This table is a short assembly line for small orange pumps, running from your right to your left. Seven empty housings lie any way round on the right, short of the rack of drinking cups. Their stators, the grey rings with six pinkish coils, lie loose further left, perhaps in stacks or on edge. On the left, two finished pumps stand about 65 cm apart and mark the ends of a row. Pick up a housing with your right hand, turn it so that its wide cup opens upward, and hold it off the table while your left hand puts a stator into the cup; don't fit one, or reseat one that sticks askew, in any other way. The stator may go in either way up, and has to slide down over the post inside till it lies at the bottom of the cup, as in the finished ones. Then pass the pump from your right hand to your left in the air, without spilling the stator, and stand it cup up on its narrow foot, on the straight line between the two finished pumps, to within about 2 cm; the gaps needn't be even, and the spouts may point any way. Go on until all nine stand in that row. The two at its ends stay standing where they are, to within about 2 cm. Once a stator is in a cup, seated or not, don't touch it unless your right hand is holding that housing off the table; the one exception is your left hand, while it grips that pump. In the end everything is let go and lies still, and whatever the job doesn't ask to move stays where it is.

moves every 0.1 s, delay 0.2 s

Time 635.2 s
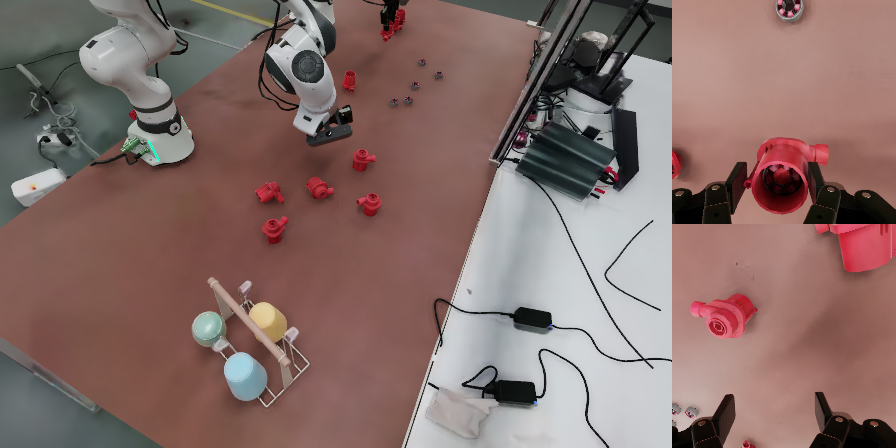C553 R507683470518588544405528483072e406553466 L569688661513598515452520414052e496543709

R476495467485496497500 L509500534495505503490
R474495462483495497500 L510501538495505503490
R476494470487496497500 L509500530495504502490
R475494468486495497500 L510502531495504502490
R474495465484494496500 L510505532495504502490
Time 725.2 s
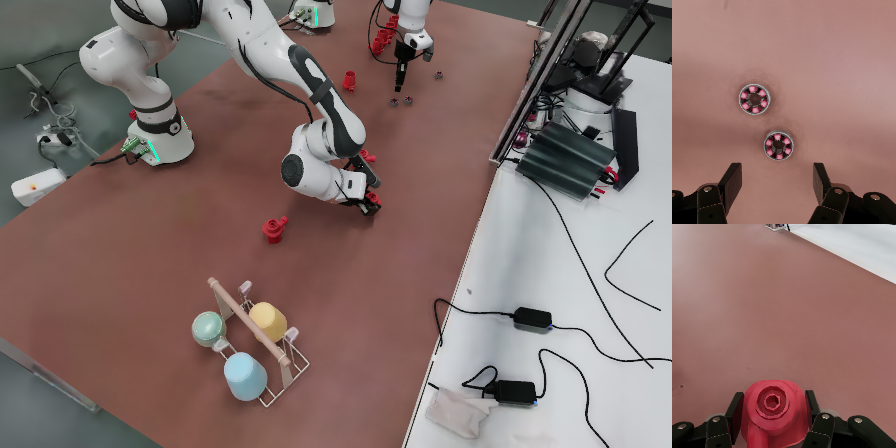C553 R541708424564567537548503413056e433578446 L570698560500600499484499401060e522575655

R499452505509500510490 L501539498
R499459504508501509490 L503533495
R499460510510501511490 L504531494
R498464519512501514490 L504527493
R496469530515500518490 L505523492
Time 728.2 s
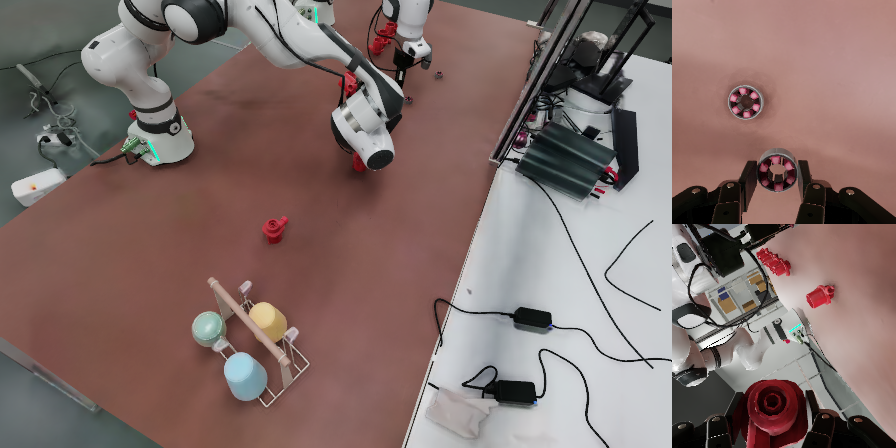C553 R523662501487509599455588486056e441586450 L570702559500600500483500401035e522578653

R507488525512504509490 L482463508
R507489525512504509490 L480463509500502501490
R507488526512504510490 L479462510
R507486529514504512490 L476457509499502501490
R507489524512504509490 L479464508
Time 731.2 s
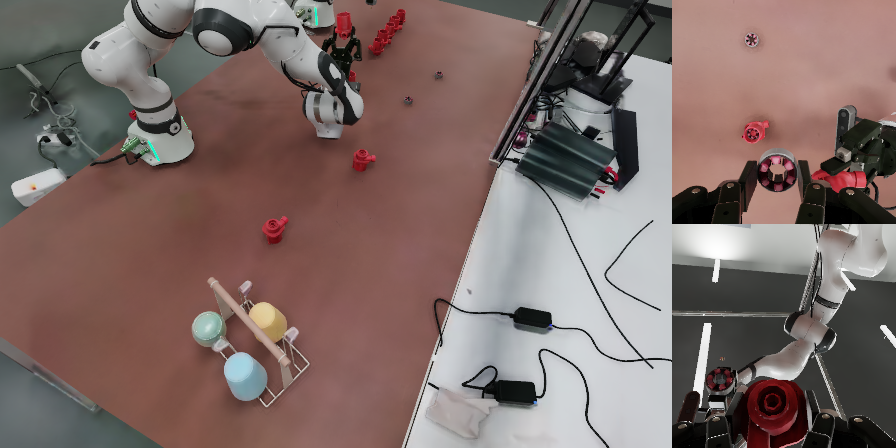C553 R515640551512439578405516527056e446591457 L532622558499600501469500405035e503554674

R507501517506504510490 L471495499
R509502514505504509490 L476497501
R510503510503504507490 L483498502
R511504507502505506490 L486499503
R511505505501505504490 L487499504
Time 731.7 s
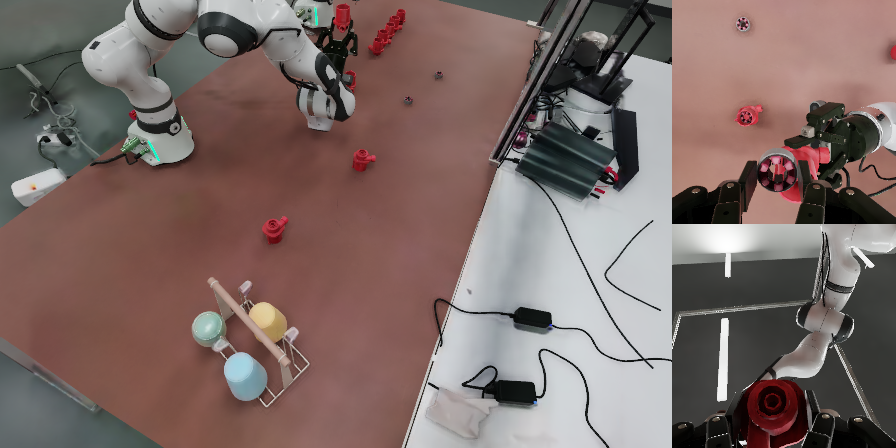C553 R514637558519434572404504528056e447592459 L521620556499600501467500406035e501553674

R511506505501505504490 L487499504
R511506504500505504490 L486499504
R510506504500505503490 L485500505
R508506505500504503490 L486500505
R505505505 L489500505
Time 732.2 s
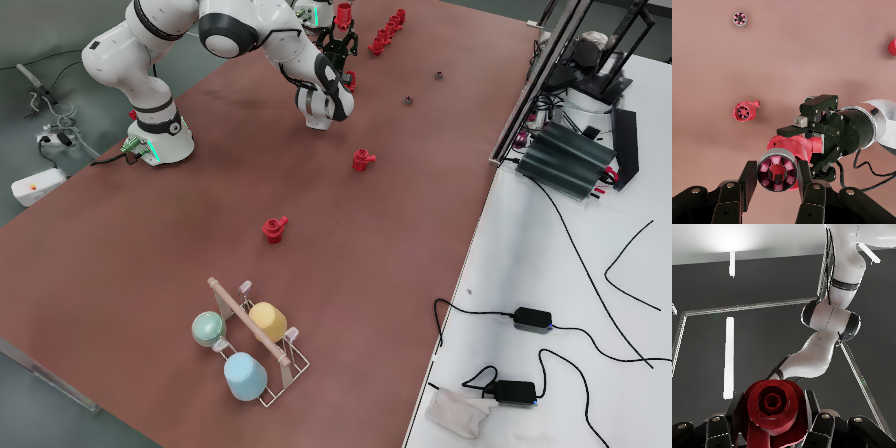C553 R515637558521433571404501530056e447592459 L518620556499600501467500405035e500553674

R503503504 L492500506
R501501502 L495499506
L496499506
L496499506
L496499506
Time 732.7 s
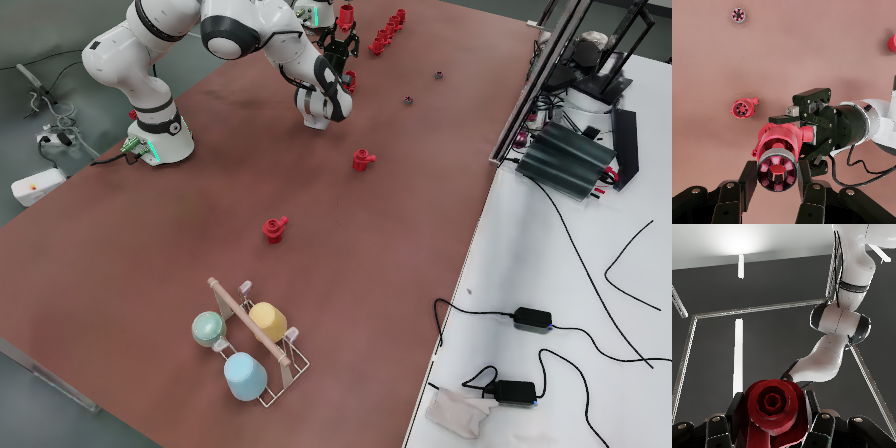C553 R516639559525433570405498532056e448593459 L516620556499600501467501406035e499553674

L496499505
L497499503
hold
hold
L502502499
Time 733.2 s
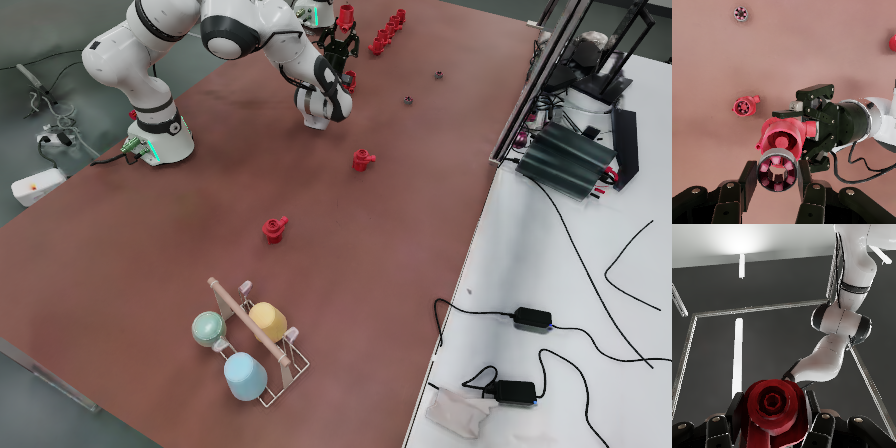C553 R516639559525433570405499533056e448593459 L514619557500600500468500405035e499552676

L502502498
L501501498
L500500498
L499500498
L499500498
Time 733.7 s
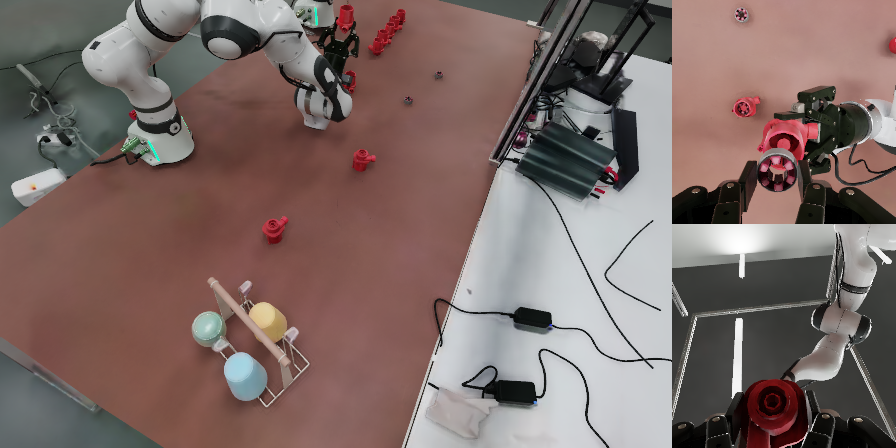C553 R517638559525433570405499533056e448593459 L515620558500600500468500405035e499552677

L499500498
L500500498
L500500498
L500500498
L500500498
L500500498
L500500498
L500500498
L500500498
L500500498
L500500498
L501504496
L502508494501501499490
L502512494
L502515495
L501515496
L500513498
L500509500
L500506502
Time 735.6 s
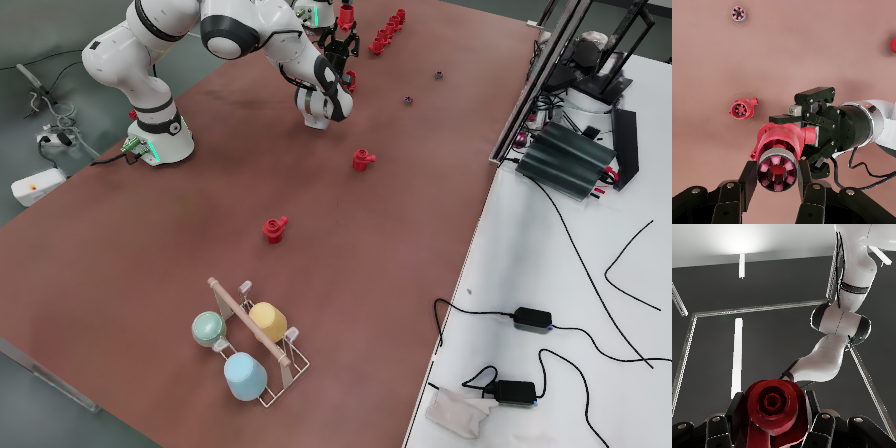C553 R517638559525433570406499533056e448593459 L515623556500600500468500405035e499553675

L500504503
L500504503
L500504503
L500504503
L499506503
L499507503
L499507503
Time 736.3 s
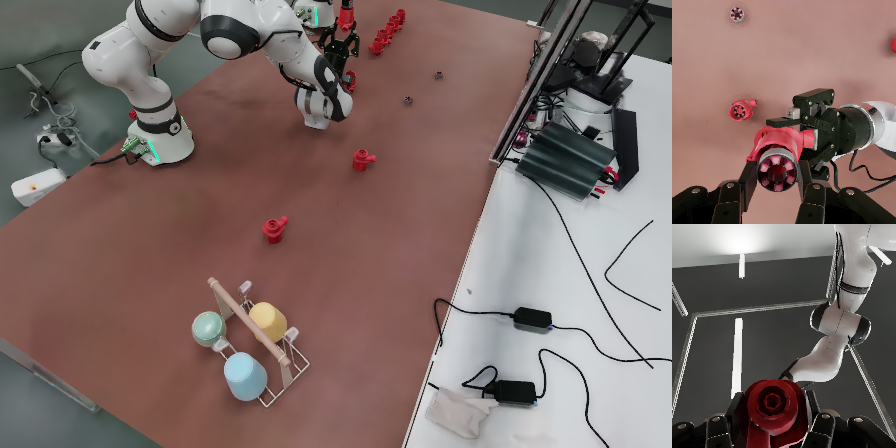C553 R517638559525433570405499533056e448593459 L515625555501600500468501405035e499553674

L500507503
L500506503
L500507503
L500507503
R500498501 L500507503
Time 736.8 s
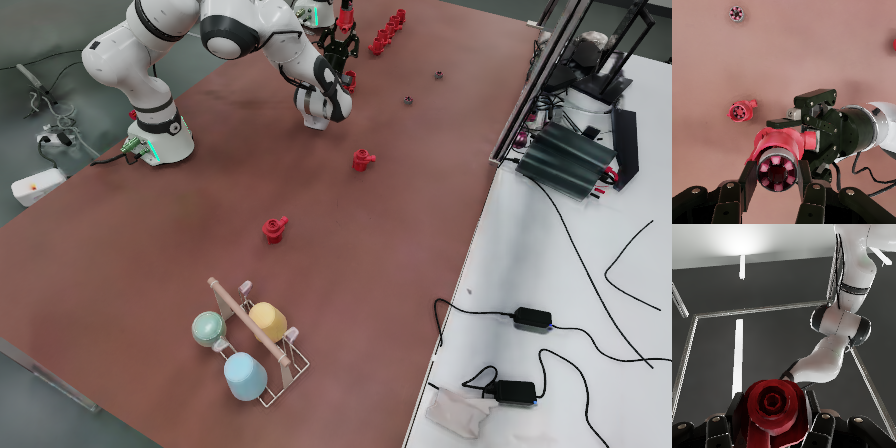C553 R516639559526434571406498533056e448593459 L515627556501600501467501405035e499553674

L500504502
L500501502
L500501502
L500501502
L500501502
L500501502
L500501502
L500500502
L500500502
L500500502
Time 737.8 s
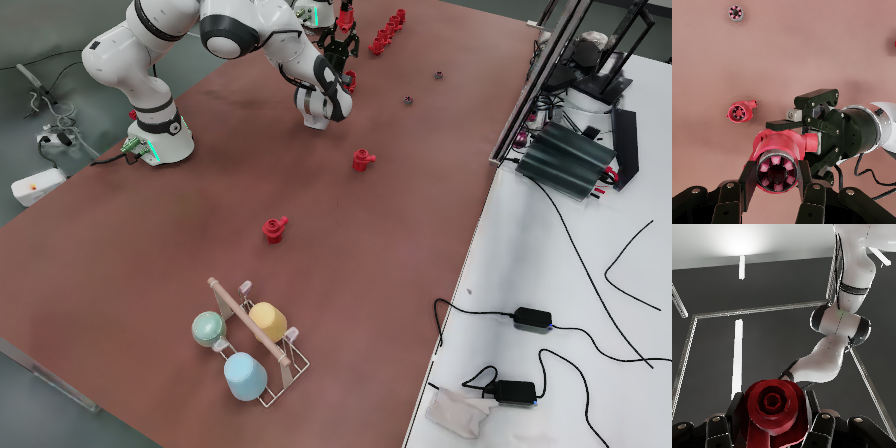C553 R516639559525434571405499533056e447593459 L515629556501600501467501406035e499553674

L500500502
L500500502
L500500502
hold
L500500502501500500531
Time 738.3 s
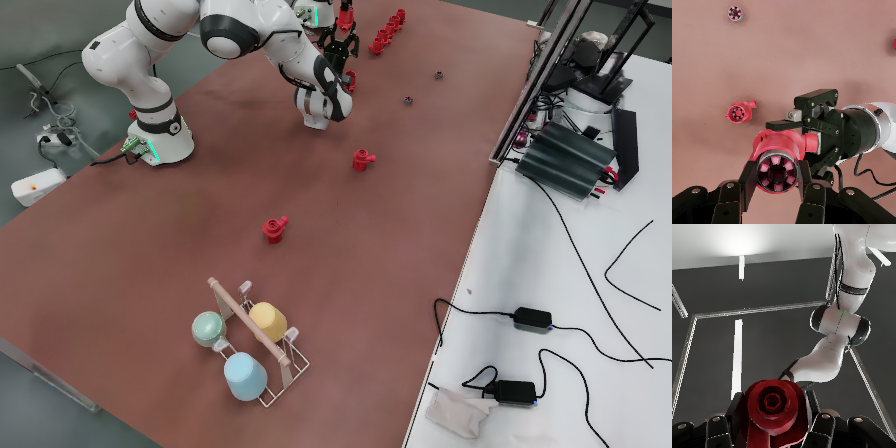C553 R516639559525434571405499532056e447593459 L515629556501600500467501406035e499553675

L500500501501500500531
L500500501501500500531
L500500501501500500523
R500501498 L500499500500500500511
R500503498 L501498500
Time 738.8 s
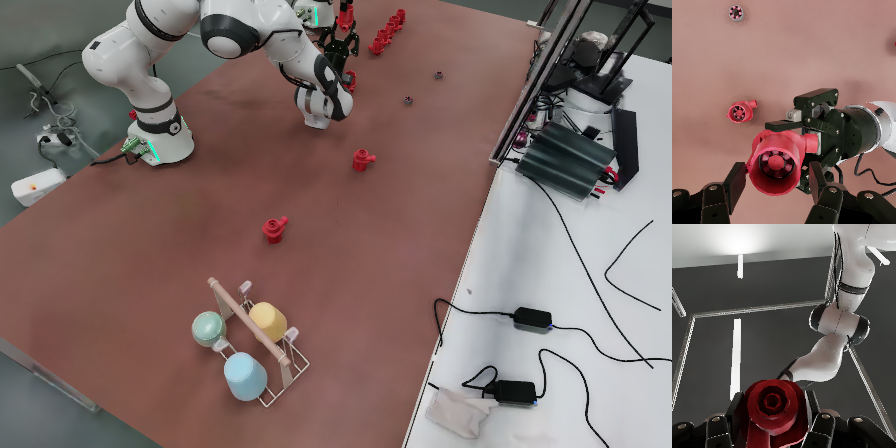C553 R516638560524433571405499532056e447593460 L515629556501600501467501406060e499553675

R500504498 L501497499
R500504498 L501497499
R500504498 L501497499
R500504498 L501497499
R500503499 L501497499
R500503499 L500497499
R499502500 L500502500
L500506500
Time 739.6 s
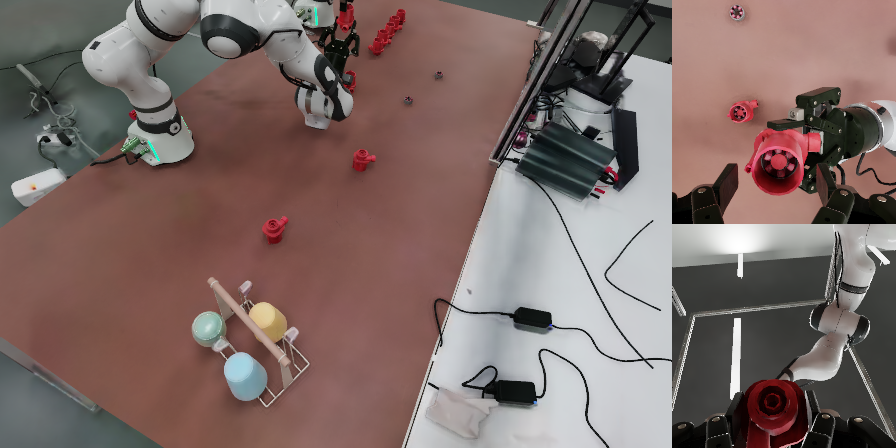C553 R517638559524433570405499532056e448593460 L515629557502600501467501406065e499552675

L500510500
L500512501
L500514501
L500516501
L500515501
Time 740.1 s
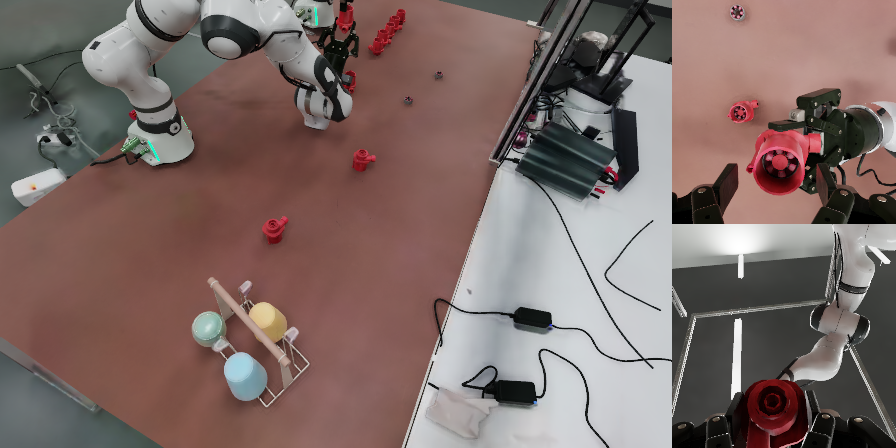C553 R516639559525433570405499532056e448593459 L515630557502600501467501405065e499552675

L500512501
L500509500
L500506500
L500505500
L500505500
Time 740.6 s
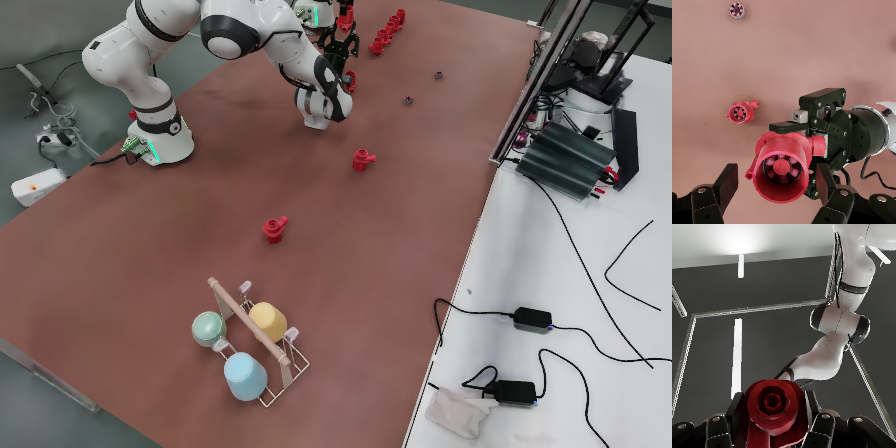C553 R516639559525433570405499532056e448593459 L515633557501600501467501405065e499552675

L500505499
L500505500
L500504500
L500502500500500500460
L500500500500500500460
L500499500500500500460
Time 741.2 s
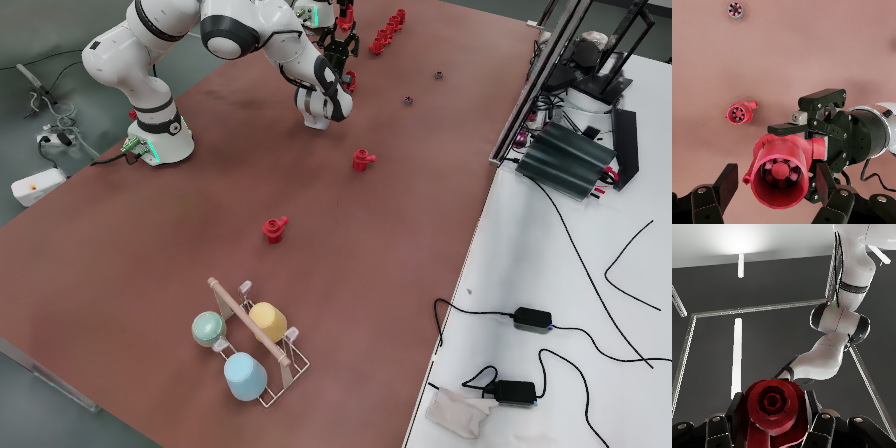C553 R516638559525433570405499532056e448593459 L515634557502600501467501405065e499552675

L500499500500500500460
L500499500500500500460
L500499500500500500460
hold
hold
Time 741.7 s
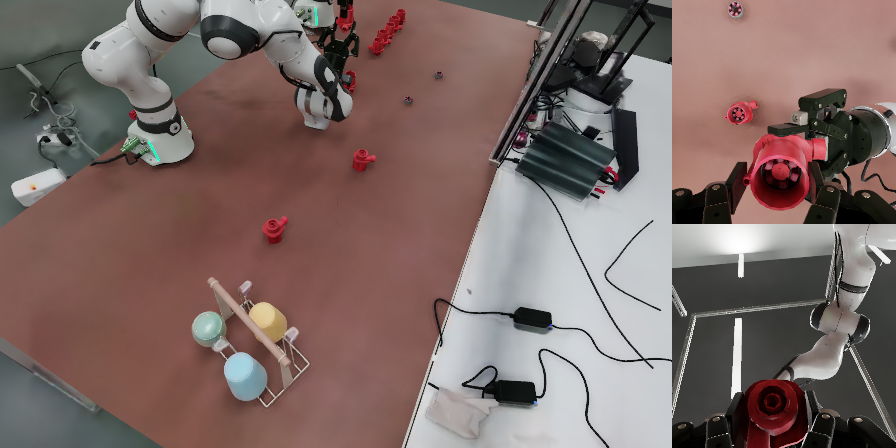C553 R516638559525433570405499532056e448593459 L515634557502600501467501405051e499552675

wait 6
R500500500500500500524
R500500500500500500524
R500500500500500500524
R500500500500500500520
R500501500500499500507
hold
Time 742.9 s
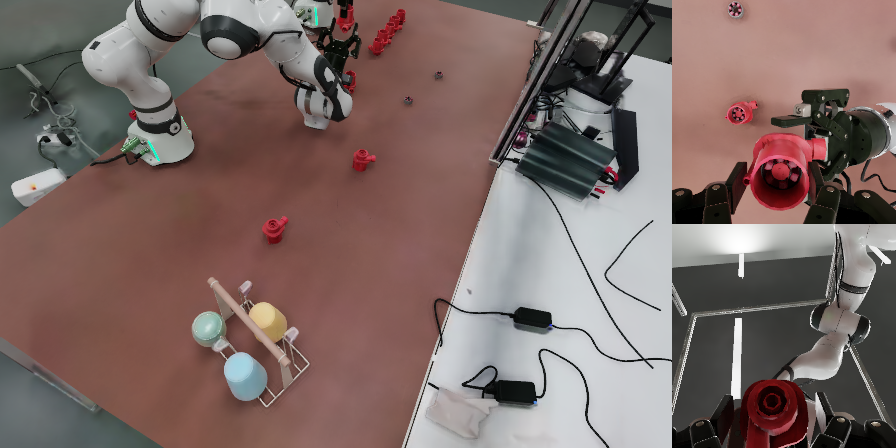C553 R516638559525433570405499533077e448593459 L515634557502600501467501405051e499552675

hold
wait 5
R498500489
R494500478
R491502464498502501500 L503501509
R488503454496503503500 L506501517
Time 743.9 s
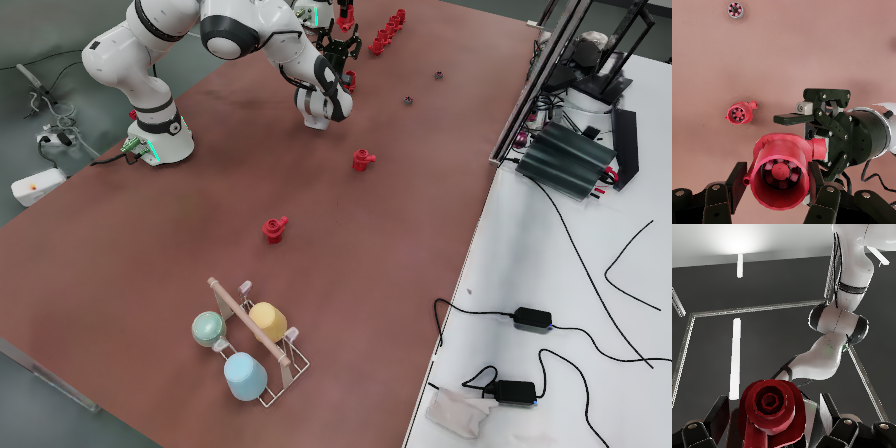C553 R516639559524434571405500532080e447593458 L515634557502600500467501405051e499552676

R486501456495504503500 L507502522
R486502457492505504500 L510509532
R487502461489507505500 L512515538
R489504463487507506500 L513521542
R491508466485508507500 L514526544
